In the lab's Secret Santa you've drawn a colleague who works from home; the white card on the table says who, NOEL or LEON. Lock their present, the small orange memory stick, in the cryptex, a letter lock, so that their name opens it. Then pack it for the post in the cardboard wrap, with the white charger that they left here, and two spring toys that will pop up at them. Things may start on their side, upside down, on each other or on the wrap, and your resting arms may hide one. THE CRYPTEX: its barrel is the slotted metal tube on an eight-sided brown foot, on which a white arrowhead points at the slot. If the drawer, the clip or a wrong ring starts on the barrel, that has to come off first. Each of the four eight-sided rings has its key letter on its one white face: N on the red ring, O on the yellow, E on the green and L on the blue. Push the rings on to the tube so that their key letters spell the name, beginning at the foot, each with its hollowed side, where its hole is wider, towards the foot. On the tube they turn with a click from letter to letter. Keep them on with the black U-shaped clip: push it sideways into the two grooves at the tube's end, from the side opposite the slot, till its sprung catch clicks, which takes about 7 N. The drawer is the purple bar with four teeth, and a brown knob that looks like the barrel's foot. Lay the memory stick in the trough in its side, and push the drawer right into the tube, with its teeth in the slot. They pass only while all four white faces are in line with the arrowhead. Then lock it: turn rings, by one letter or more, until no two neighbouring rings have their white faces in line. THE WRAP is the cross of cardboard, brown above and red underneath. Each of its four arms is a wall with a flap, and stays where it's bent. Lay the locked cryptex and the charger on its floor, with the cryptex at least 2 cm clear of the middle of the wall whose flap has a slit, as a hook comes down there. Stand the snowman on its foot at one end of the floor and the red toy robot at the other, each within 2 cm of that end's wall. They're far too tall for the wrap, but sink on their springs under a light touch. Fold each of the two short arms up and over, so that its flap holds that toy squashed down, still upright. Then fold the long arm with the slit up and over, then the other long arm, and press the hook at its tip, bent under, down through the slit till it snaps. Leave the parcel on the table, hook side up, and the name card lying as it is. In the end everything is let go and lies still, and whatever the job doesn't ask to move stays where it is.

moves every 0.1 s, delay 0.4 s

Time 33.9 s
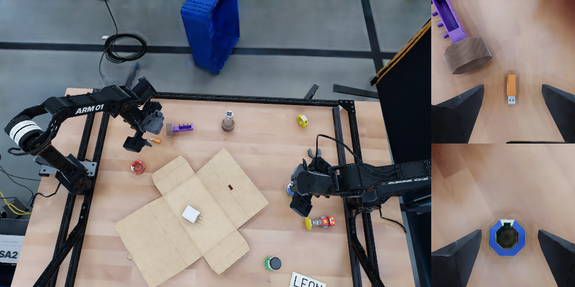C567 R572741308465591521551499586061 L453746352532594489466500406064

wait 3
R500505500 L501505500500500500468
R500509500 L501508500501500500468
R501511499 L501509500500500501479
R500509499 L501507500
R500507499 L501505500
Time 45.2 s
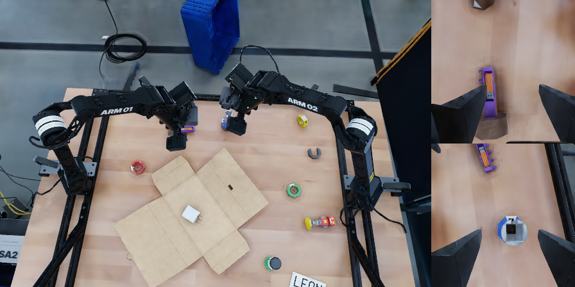C567 R519727366459591509522501597061 L482737351530595503500503400057

R517495484500508500500 L503498478500505502500
R522495480500510500500 L503500472501507503500
R526495474500512500500 L505500464501509505500
R516496484500508501500 L502500478501505503500
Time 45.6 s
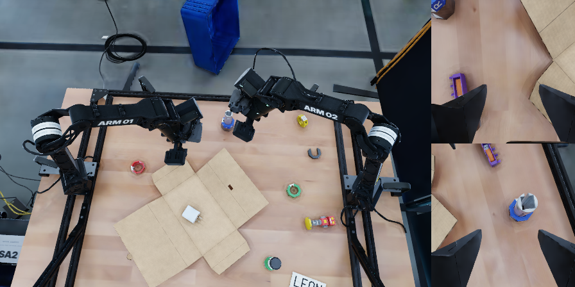C567 R526722357461591513535501594061 L483734339524597501490503401057

R517499484499507500500 L503499479501504503500
R522500479499509500500 L503500472501506504500
R526501473499512500500 L505500464500508505500
R517500483500508500500 L503501478500505503500
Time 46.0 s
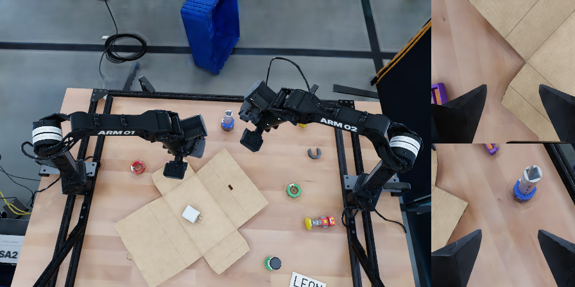C567 R534720349464591519547501588061 L484734328520598499480503402057

R516499484500508500500 L503501478501505503500
R521500480500509500500 L503502472501507504500
R527501474500512500500 L505502464500508504500
R518501484500508500500 L503501478500505503500
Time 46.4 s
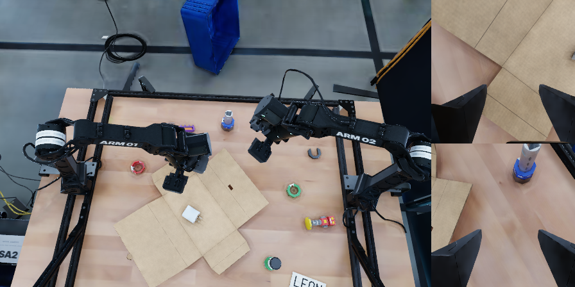C567 R542720340466591523558501582061 L485734317515599499472503404057

R517502484500508500500 L502505478501505503500
R521503479499510500500 L503509472501507504500
R526505474499512500500 L505511465501509505500
R524512477499512500500 L505511466501508505500
